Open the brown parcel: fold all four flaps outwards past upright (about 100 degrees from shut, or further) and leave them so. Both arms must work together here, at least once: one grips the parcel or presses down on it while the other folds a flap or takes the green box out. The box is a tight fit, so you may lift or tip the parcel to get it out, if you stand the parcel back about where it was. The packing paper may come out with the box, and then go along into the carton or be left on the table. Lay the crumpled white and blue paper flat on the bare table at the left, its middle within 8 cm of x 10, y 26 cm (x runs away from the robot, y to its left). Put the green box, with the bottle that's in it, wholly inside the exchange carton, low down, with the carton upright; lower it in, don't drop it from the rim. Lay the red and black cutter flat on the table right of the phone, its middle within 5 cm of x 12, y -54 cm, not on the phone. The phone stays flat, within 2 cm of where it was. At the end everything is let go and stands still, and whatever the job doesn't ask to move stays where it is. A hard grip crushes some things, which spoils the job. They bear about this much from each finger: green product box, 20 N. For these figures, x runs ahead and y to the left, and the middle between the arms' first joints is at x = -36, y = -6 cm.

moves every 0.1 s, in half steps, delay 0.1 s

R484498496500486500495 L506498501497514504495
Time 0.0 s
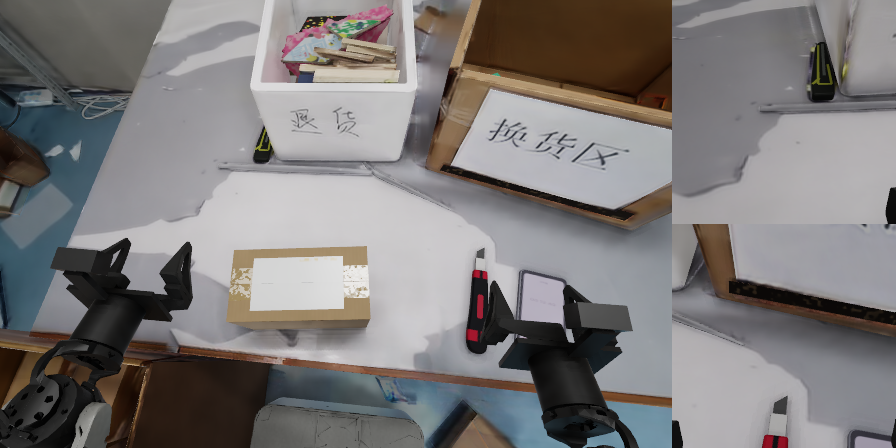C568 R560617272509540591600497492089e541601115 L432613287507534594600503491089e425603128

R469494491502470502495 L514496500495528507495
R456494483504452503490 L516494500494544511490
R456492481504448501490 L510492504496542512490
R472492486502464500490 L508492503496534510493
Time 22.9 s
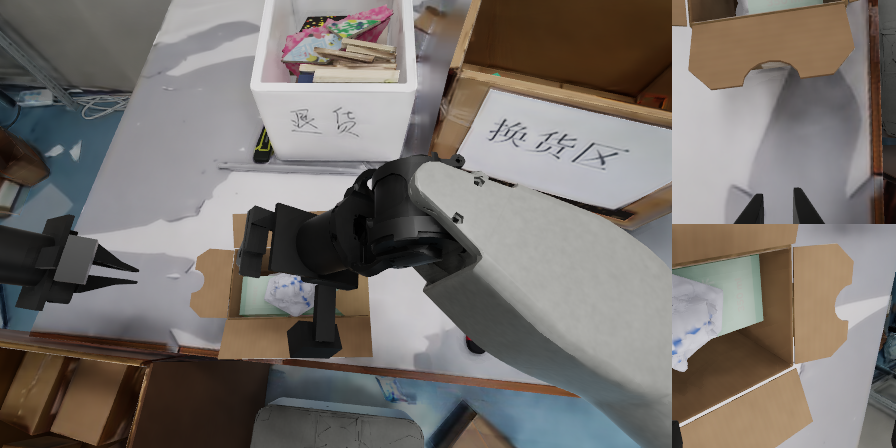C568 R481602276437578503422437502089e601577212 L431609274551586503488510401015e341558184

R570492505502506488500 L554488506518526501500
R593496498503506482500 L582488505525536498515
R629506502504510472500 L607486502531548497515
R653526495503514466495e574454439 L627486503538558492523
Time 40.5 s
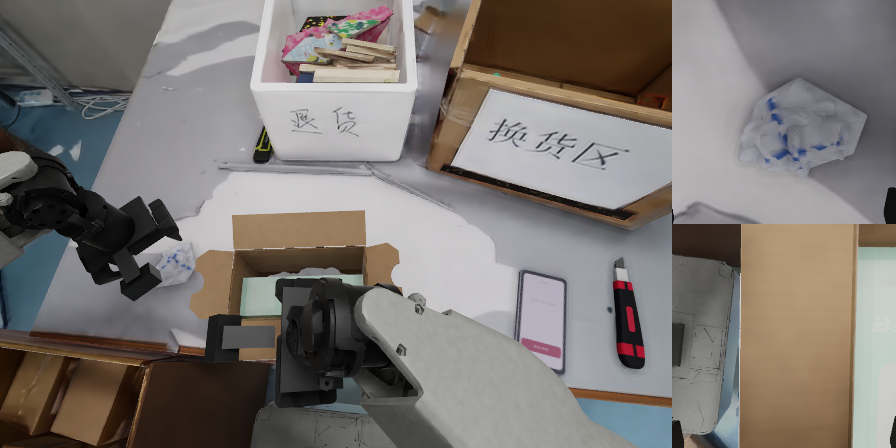C568 R481618254461592498496501600087e585597193 L420631289506600497424503436086e345547214

L516432488480460473490e483486479
L518446487478458472490e486492476
L520458477476458472490
L524464477478460470490
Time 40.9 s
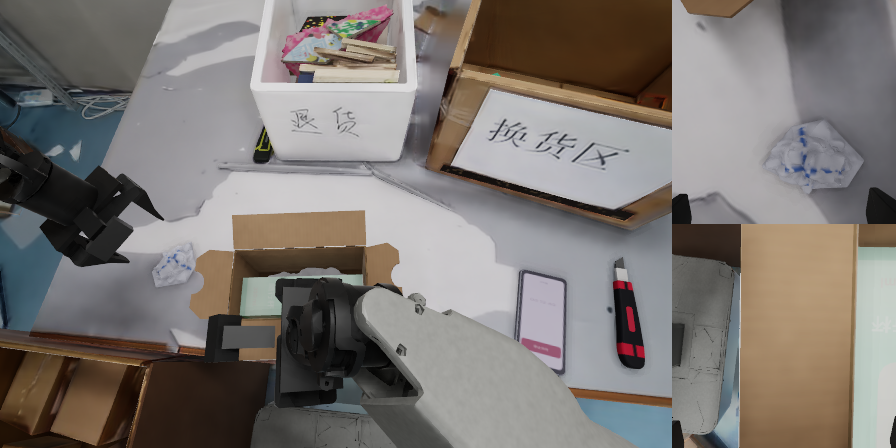C568 R481618254461592498496501600087e585597193 L426615289530595489446507416071e342543212

L527462482480460471490
L538466488480458471490
L549472487483458469490
L575494487485460467490
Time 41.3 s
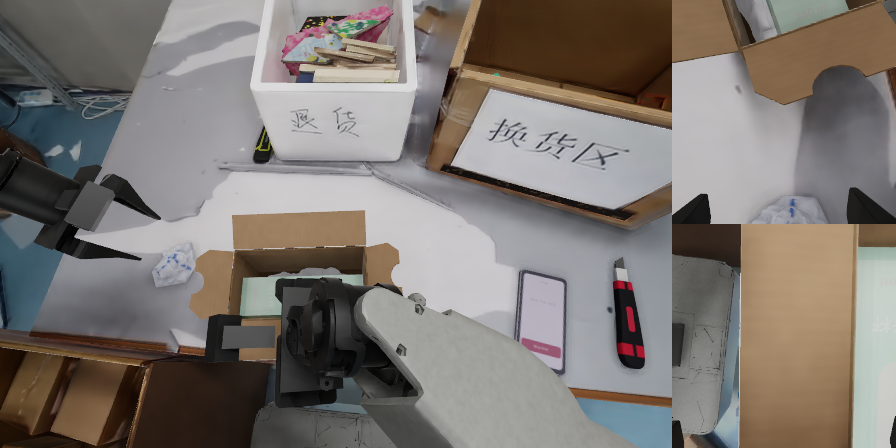C568 R481618254461592498496501600087e585597193 L434606287554583489474505404055e340542207

L596512484489462468490
L589522487492468472490
L584522481492478476490
L545516487494490489490e513536492
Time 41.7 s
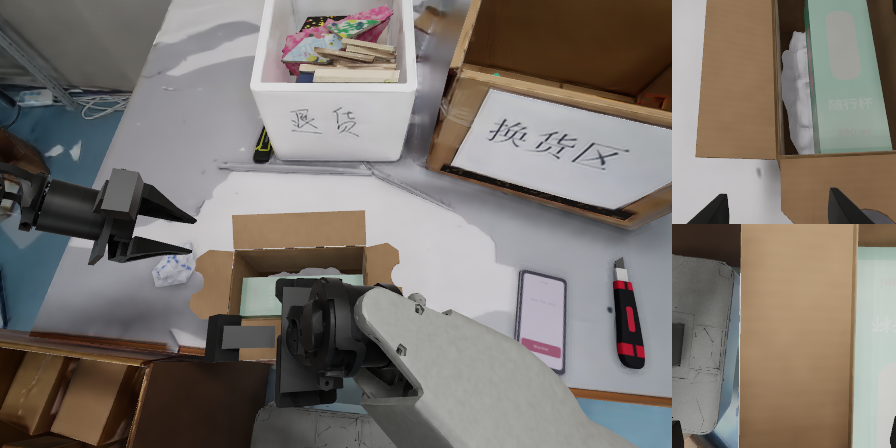C568 R481618254461592498496501600087e585597193 L450607286572569501500502400039e341546205

L515506496498498498490e507520495
L500502498500500500490
L498504498498500502490
L498504498498500502490
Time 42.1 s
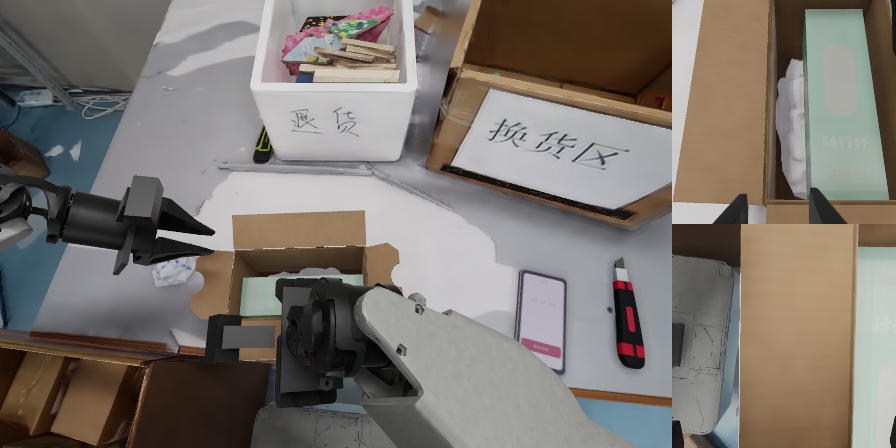C568 R481618254461592498496501600087e585597193 L454607285575566502502501400023e342550204

L498504500500500502490
L498502498500500500491
L498500498500500500493
L500500498500500500495
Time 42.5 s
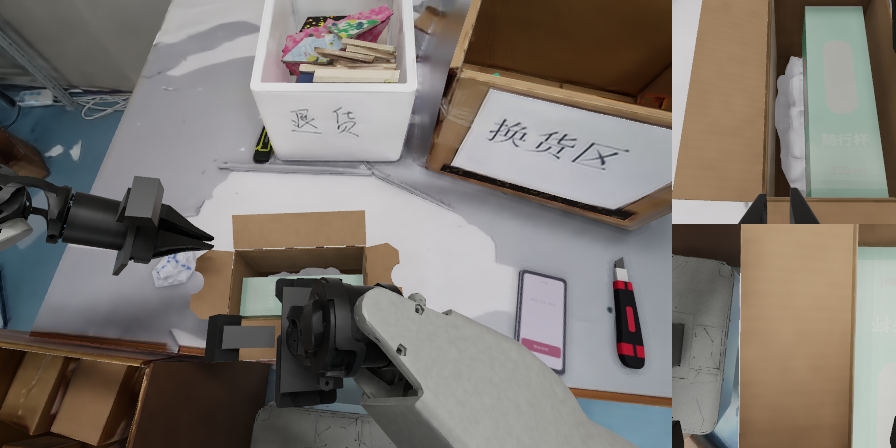C568 R481618254461592498496501600087e585597193 L454608285574567502502500400009e342550204

L498502500500500500495
hold
hold
hold
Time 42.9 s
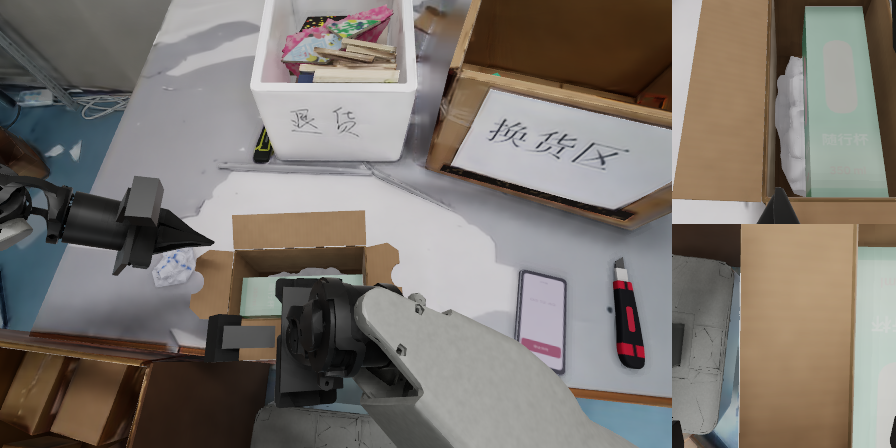C568 R481618254461592498496501600087e585597193 L454608285574567502502500400000e343551204

R498520498498500490500 L514520500500500498500
R496540497495500481500 L526540500501500494505
R490546488495500483500 L529554498
R481544477494498489500 L528560488497502495500
R492538472495498495500 L515550492
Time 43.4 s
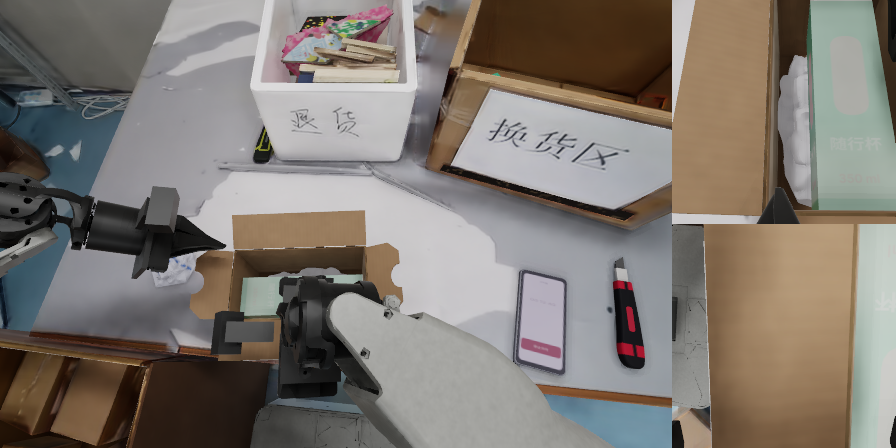C568 R482625255472596498497501600087e581600192 L457615285576565502503501400000e344554205

R496532475 L504540501
R500532484 L500522502
R502534490 L502508500
R499534492 L504502499
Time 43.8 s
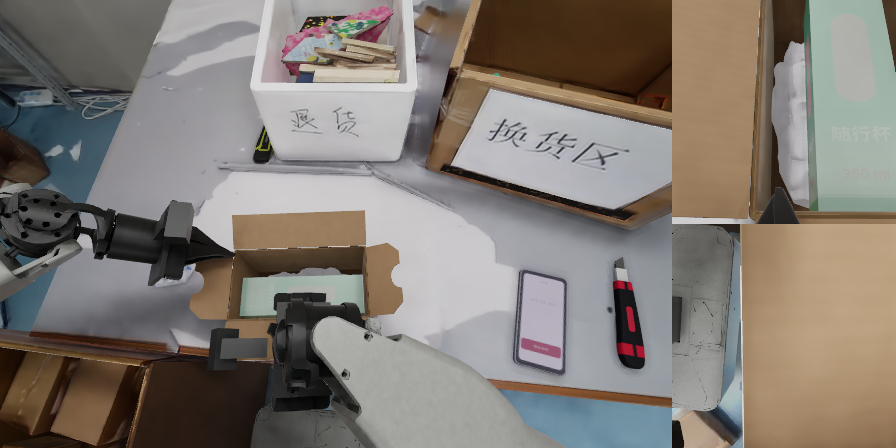C568 R481630251473596498496501600088e578602188 L457621285576565502503500400000e346557204

R497532491 L504500501
R495520491 L504500501
R497510491e490506488 L504500501
R497502504e486506498 L504500499
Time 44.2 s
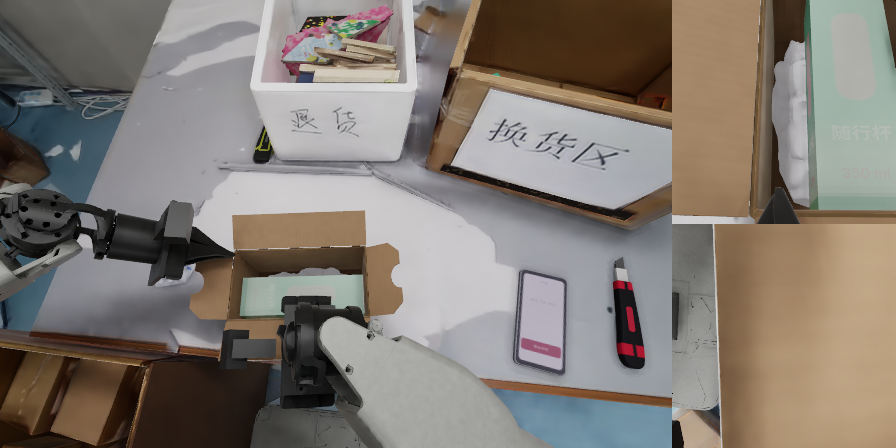C568 R482635251474597497497502600088e578602185 L457621285576565502503500400000e346557204

R496502516
R494502525
R495500530
R496498524
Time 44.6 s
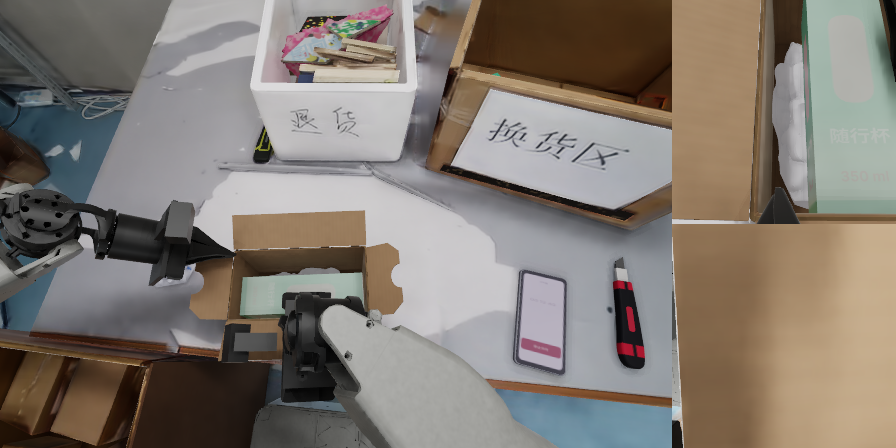C568 R482636253474596495496504600088e576603186 L457621285576565502503500400000e346558204

R498498512
hold
hold
R499478492
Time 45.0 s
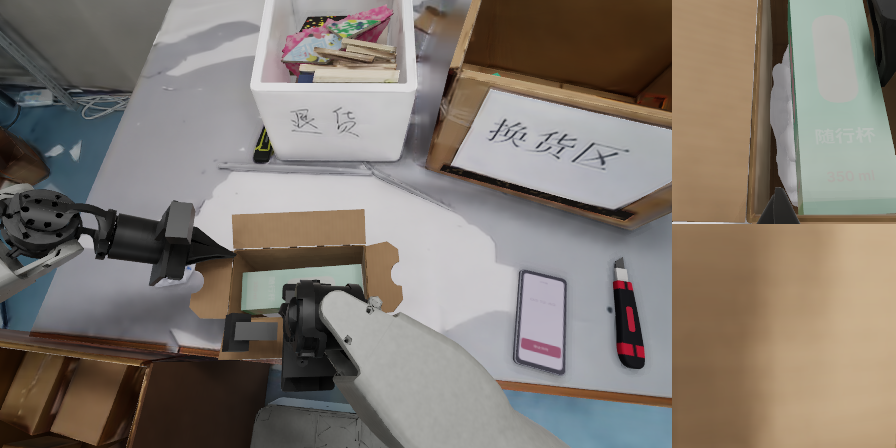C568 R482636255474596495496504600088e575603187 L457621285576565502503500400000e346558205

R498458486
R500420490501500506500
R499394496500500512500
R506412539502500512495
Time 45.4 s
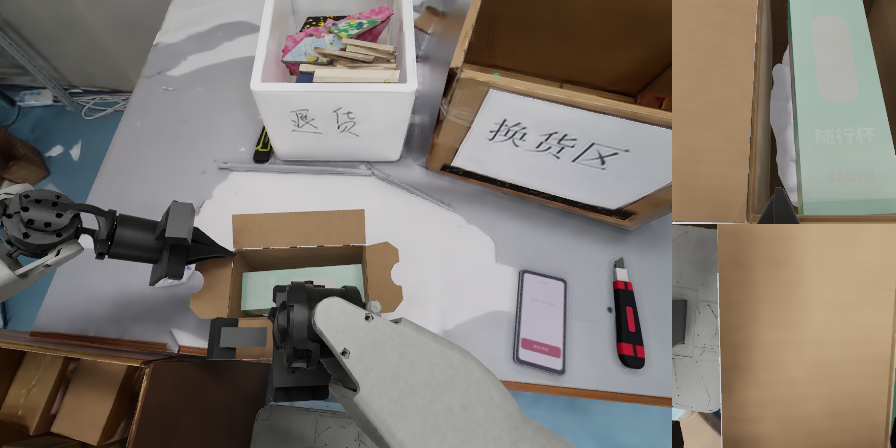C568 R480626253471595495496504600088e576602190 L457621285576565502503500400000e346558205

R508440578505500509495
R508480602505500507490
R502498606505500507490
R496520568503500505490e489490533
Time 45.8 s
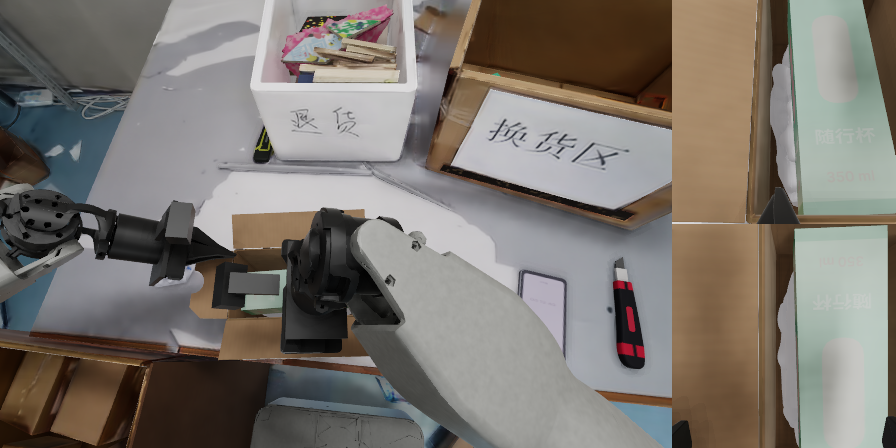C568 R484616269465594498497501600078e576599198 L457621285576565502503500400000e346558204

R493538529500500502495e502492514
R496530499
R504512501
R502504500
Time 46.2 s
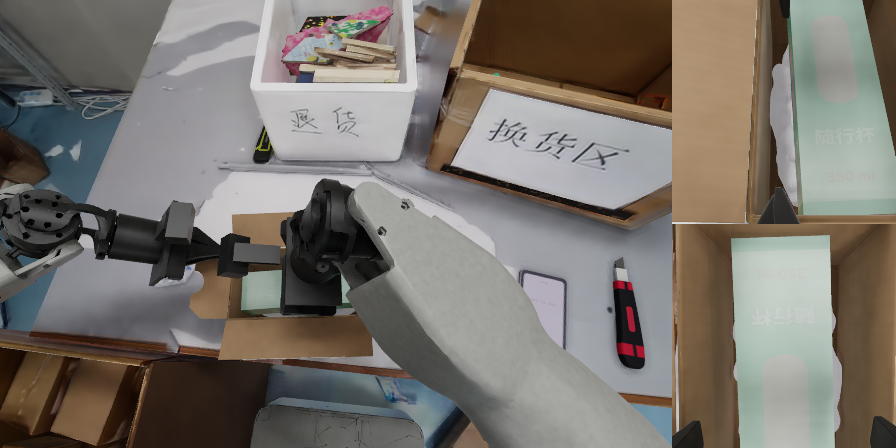C568 R481619275463593499496499600071e574599201 L457621285576565502503500400000e346558204

hold
hold
R500524498
R502548498
R503562496
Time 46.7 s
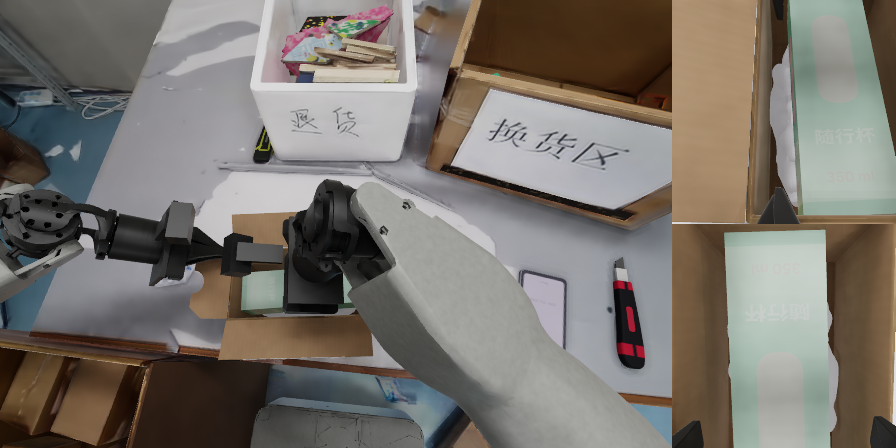C568 R482622276463593500496498600071e574599200 L457621285576565502503500400000e346558204

R501564492
R499536494
R497514493
R494500497
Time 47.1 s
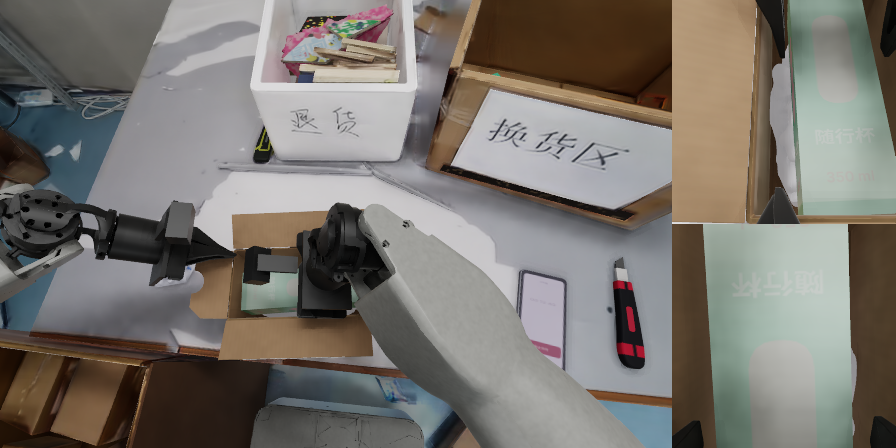C568 R485632276465594499497500600071e574601196 L457621285576565502503500400000e346558204

R494496499
R496496499
R496496499
R496496499
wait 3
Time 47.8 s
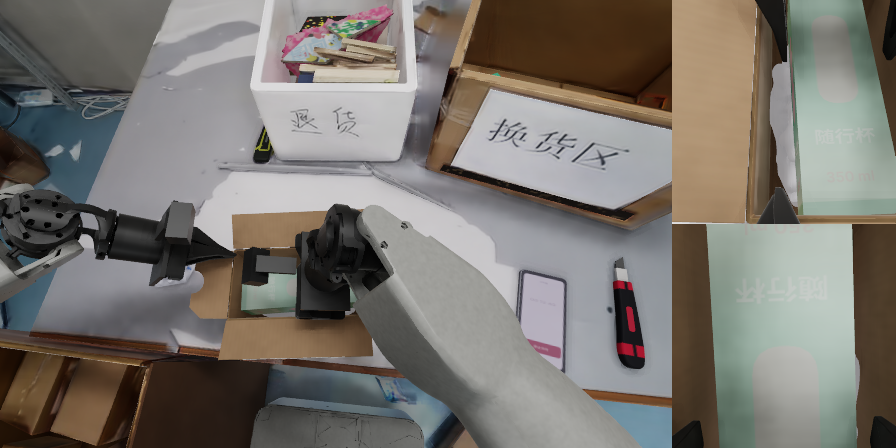C568 R484633275464593498497501600071e573601196 L457621285576565502503500400000e346558204

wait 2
R502508500 L500500502500500500507
R502516502
R500520500500498500495
R498516500500500500495
R501516496500500500494
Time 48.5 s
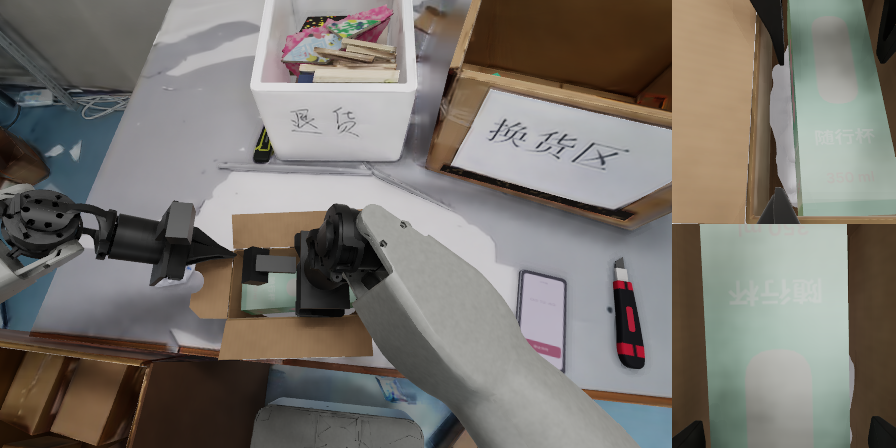C568 R484633276464593499496499600067e573601196 L457621285576565502503500400000e346558205

R501516496
R500514498
R502510498
R500506498500500500495
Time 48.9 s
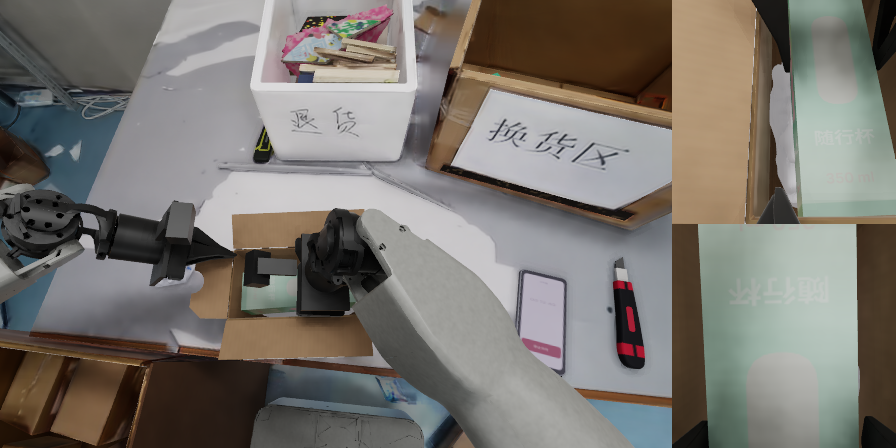C568 R484635276464593499496499600063e573602195 L457621285576565502503500400000e346558205

R500504500500500500495
R500504500500500500494
R502504500500500500495
R502504500500500500495
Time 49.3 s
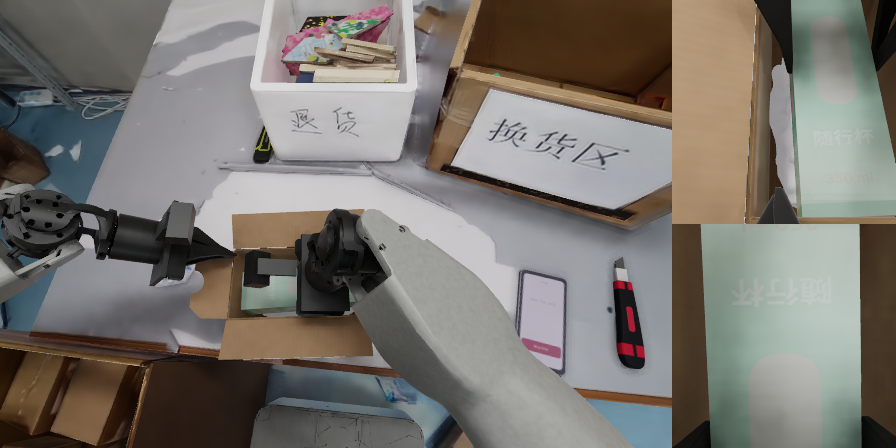C568 R484635275464593499496500600061e573602195 L457621285576565502503500400000e346558205

R502504500500500498507
hold
hold
R498490500
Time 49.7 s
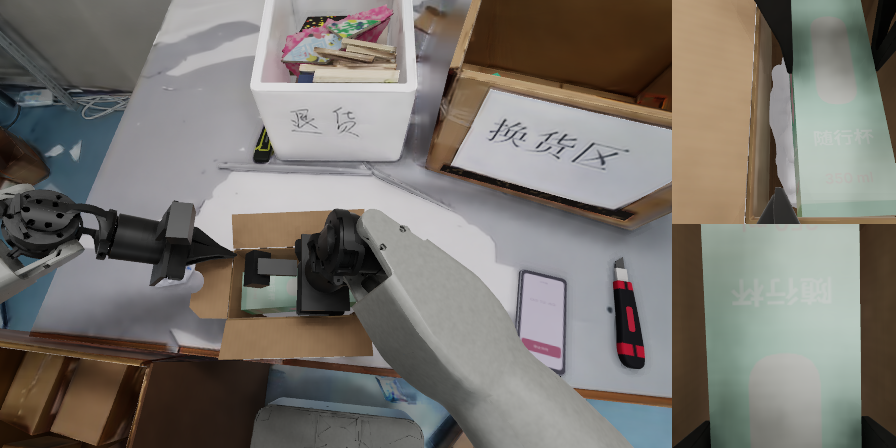C568 R484635275464593499496500600061e573602195 L457621285576565502503500400000e346558205

R496478499
R496460499
R498442502
R496424501
R497420506
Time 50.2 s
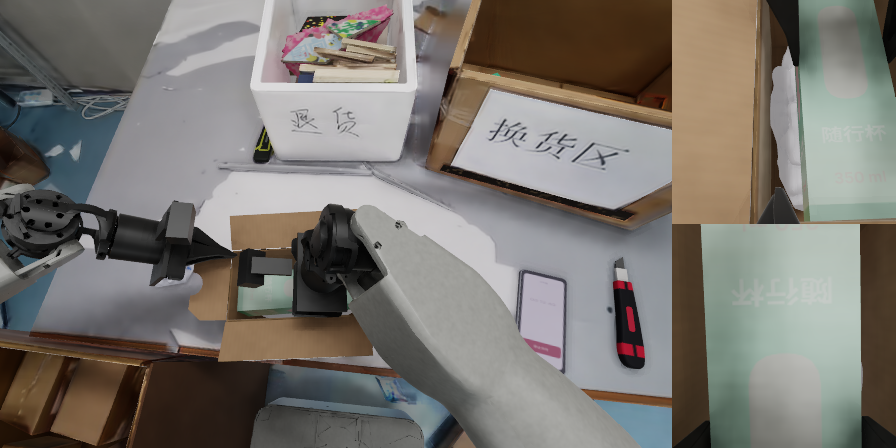C568 R483630275465594498496501600061e573601197 L457621285576565502503500400000e347558205

R497428506 L502506498
R497436504e522474540 L502514500
R498458502e522478530 L502518498
R502476502 L502520500
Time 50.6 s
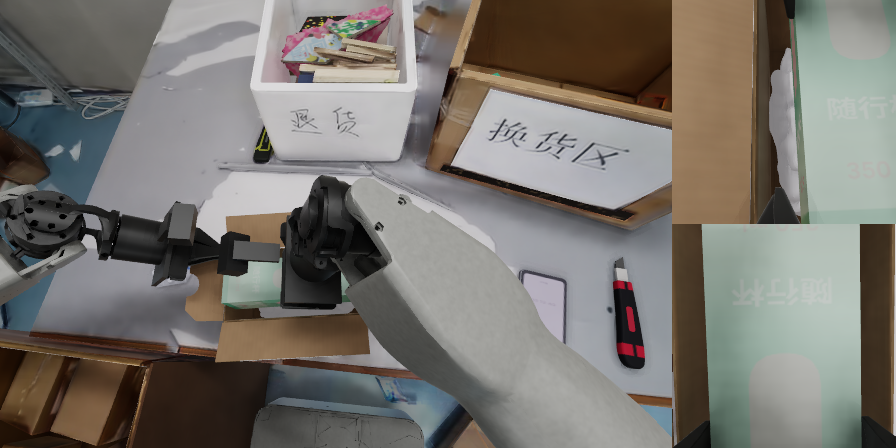C568 R482620275464593499496500600061e575598203 L458622285576565502502500400000e347558205

R502488502 L500512500
R498492498 L500506500
R499494496 L498504500
R498494498 L498504500
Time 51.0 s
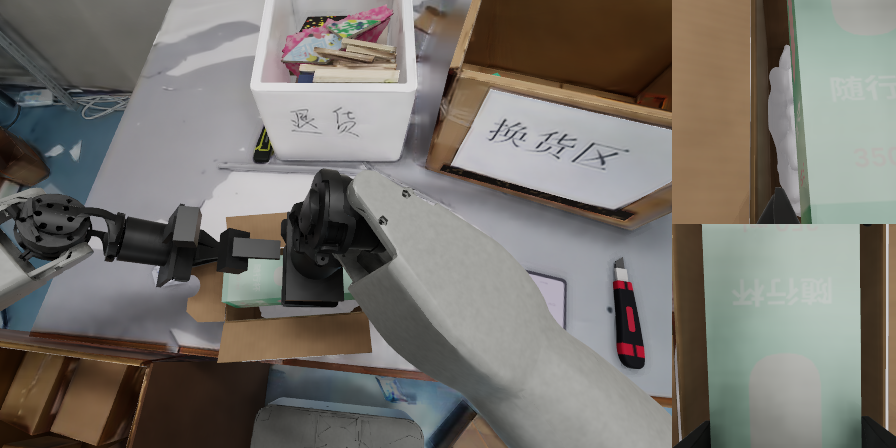C568 R482617276465594499496500600061e577596205 L458624285577564502502500400000e348559205

R498496498 L498504500
L498504500
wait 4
R500486500
R498474500 L498504500
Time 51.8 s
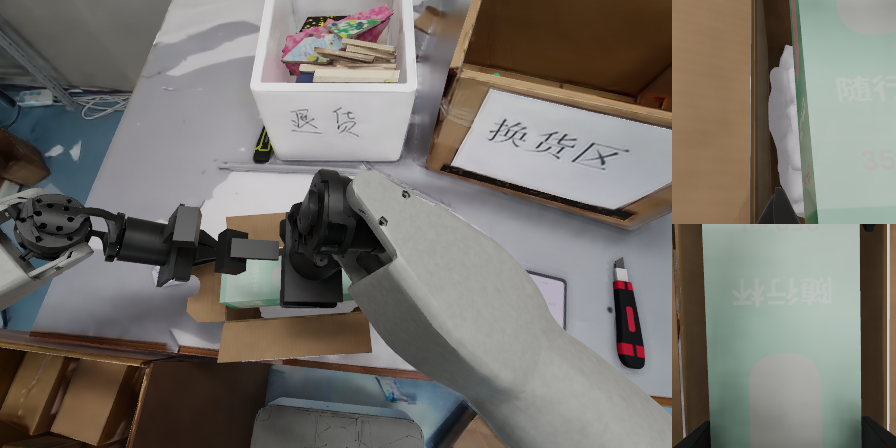C568 R482617275464593499496500600061e577596205 L458624285577564502502501400000e348559205

R498462502 L498506500
R497458504 L498504500
R505440507502502500500e530462543 L498504500
R513422510e538452552 L498504498
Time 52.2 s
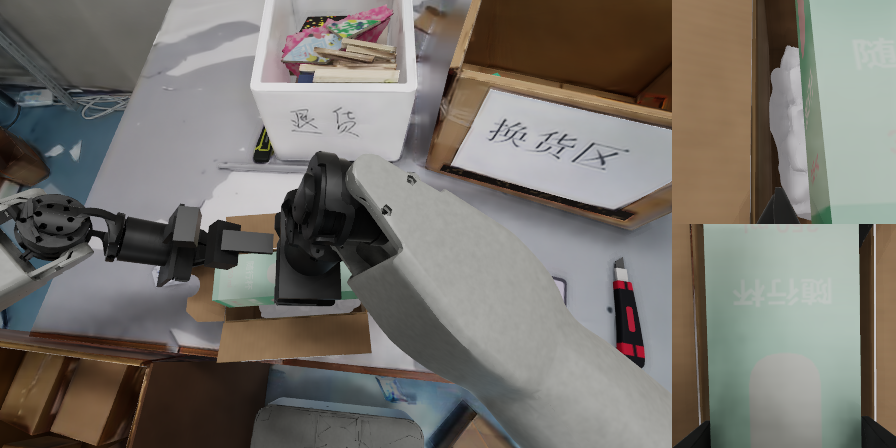C568 R481610275463593498496501600061e578594208 L458624285577564502502501400000e347559205

R557416535509510497500 L492480499
R595422565519518497500 L486456500
R611434566519522495500 L462424498
R612446550513518494500 L439398501502502502500
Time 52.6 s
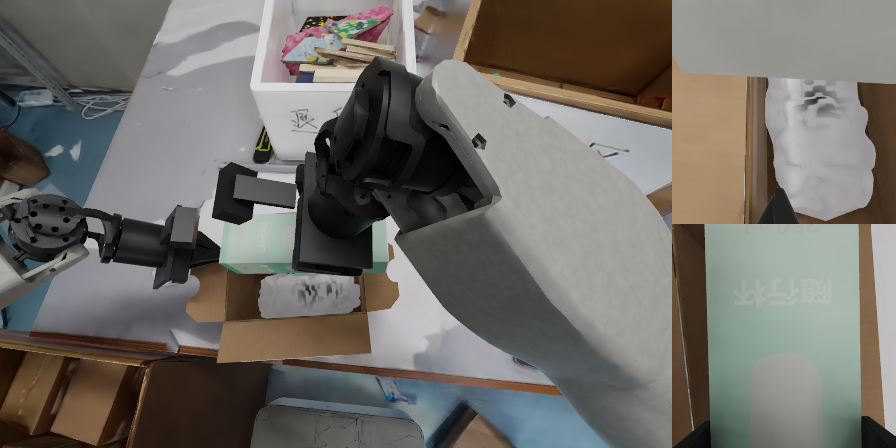C568 R493593283464593508504494600061e586587214 L457622283576565501502499400000e346557204

R606444549513518496500 L406412504505502509514
R609440553515520496500 L387434501504502513506
R609440555515518496500 L380456506503504517522
R611440558515518496500 L377468513503508523518
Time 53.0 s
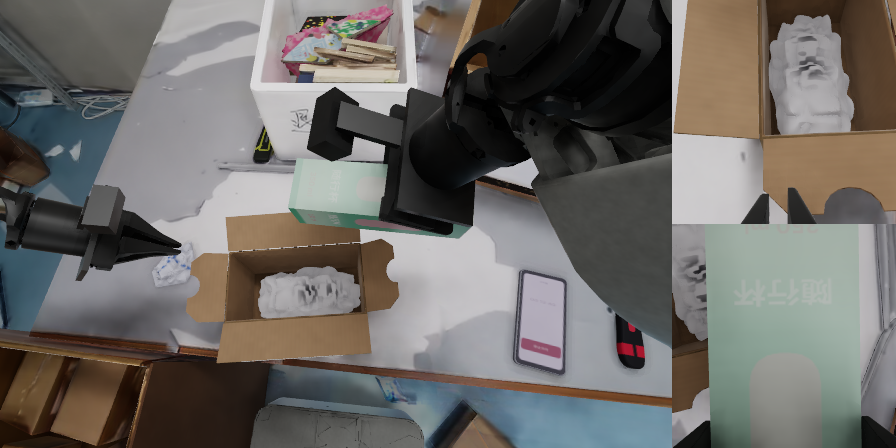C568 R514582292467593519517486598061e597581211 L439609283572570501501500400009e337543199

R612448560515516494500e566448494 L383476537504514525540
R616456560515516494500e568444490 L390476556506516527540e500492510
R624460562515514492500 L418478556505514521540e506506515
R627464566515512492500 L449484541504510515536
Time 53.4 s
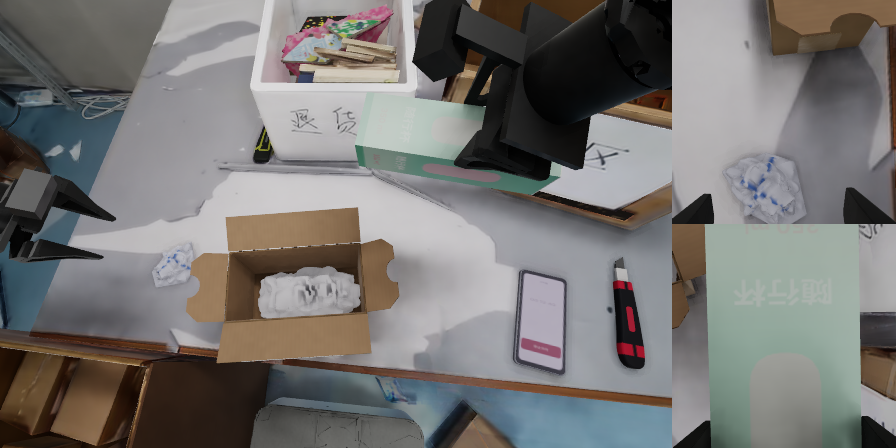C568 R530573301470591529525478594061e606574210 L417607287558582496494499400054e334535198

R622476563513510492500 L484498510499508506523
R616488558511508494500e537470481 L503490505502506500510
R616496558511506494500e537470481 L510484504
R619498555509504491500 L508484503
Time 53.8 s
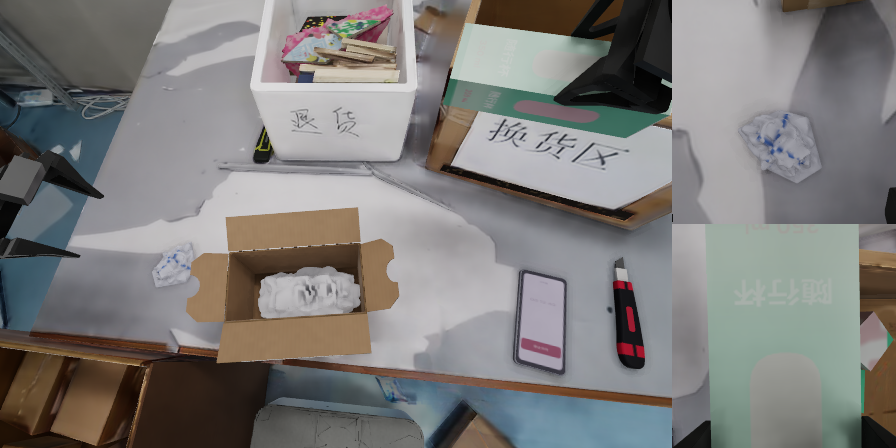C568 R554567314477588541531467589061e613568208 L409608292551586495490499400088e335536200

R626494560514504490500 L508484501
R624496562513504492500 L508484501
R618504559511504494500 L506488501
R615508556509502493500 L504494503
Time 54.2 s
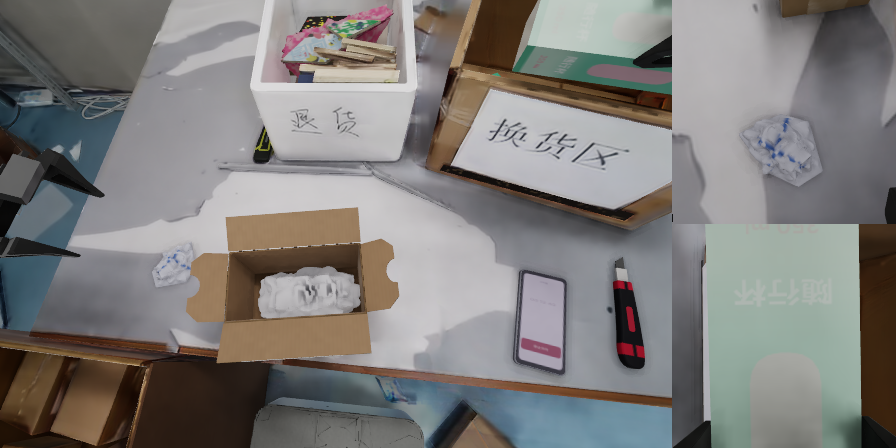C568 R576566325481586548529458586061e618564206 L410607292551586494489500401088e335536200

R594502547509502493500
R575494538507502495500
R541490523505502497500
R519492511
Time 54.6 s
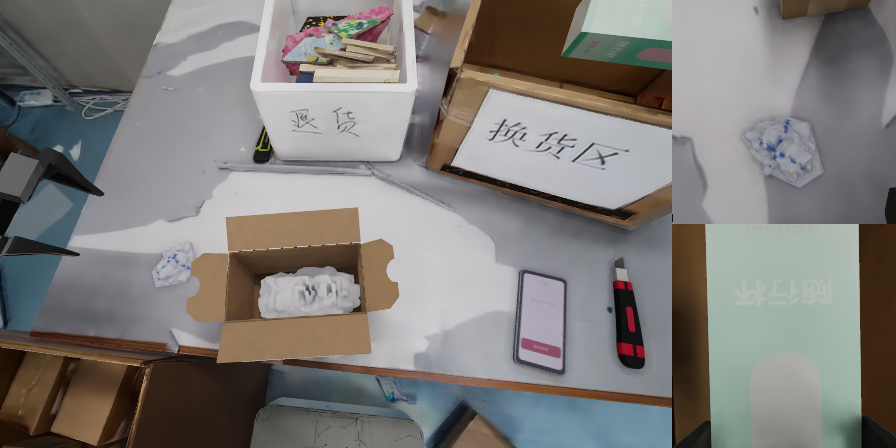C568 R595569334485584552529454584061e619563206 L410606292552586494489500401088e335536200

R505494505
R504494503
R506496503
R506496503
R504496503
R504496503
R504498503
R504498503
hold
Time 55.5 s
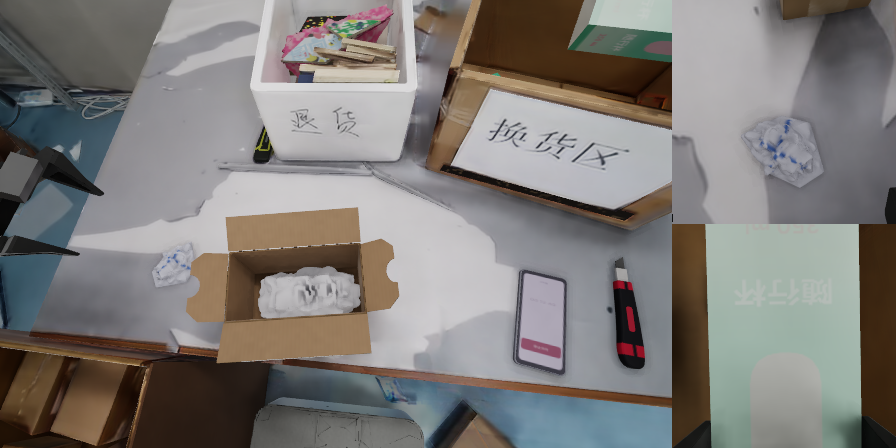C568 R596568334485584553529453583061e619562207 L410606292552586495489500401088e335536200

hold
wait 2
R500520500488498502500
R502538502475498506500
R501556506460500510500
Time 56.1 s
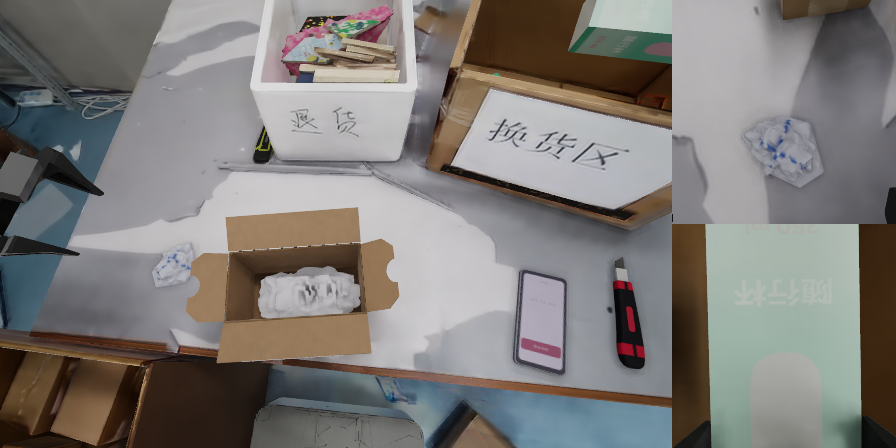C568 R597570334485586548529457586061e618561208 L410606292552586495489500401088e335536200

R502566510453502513500
R492568513451500515500
R492570511451498515500e468462576
R494570511450498512500e463454579
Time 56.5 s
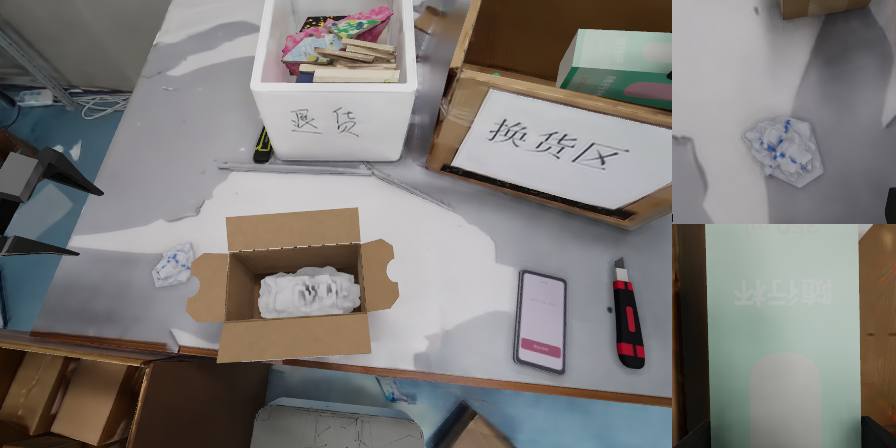C568 R599584334478596519532489594061e613558219 L410606292552586495489500401088e335536200

R496570510447500514500e445452591
R504586513460502512500e442476574
R498610512474502508500e443496556
R486626502487500506500
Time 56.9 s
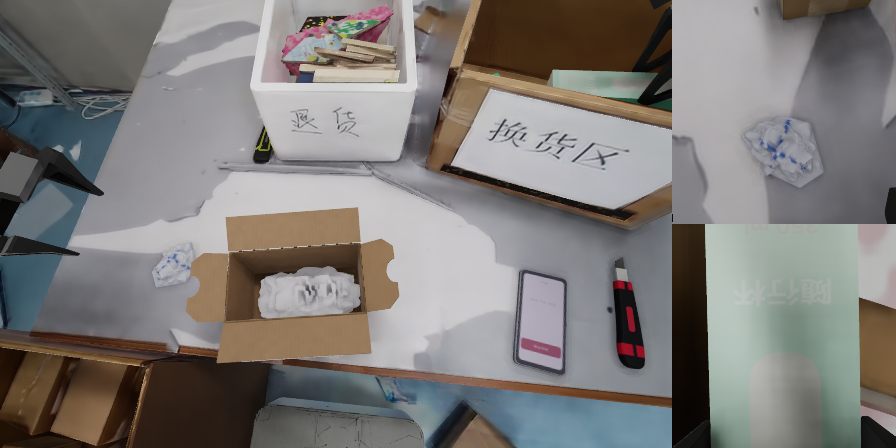C568 R601599336472596493532516593061e606552232 L410606292552585495489500401088e335536200

R481632493493498503500
R483626489495498503500
R486622488495500503500
R487592490
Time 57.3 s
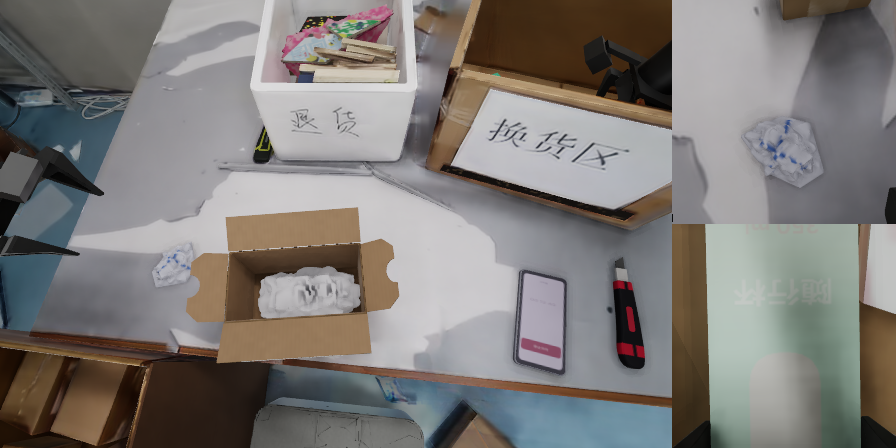C568 R600623336472595490532519593061e597557236 L410606292552585495489500401088e335536200

R487564492
R485546492
R487542494
R487542494
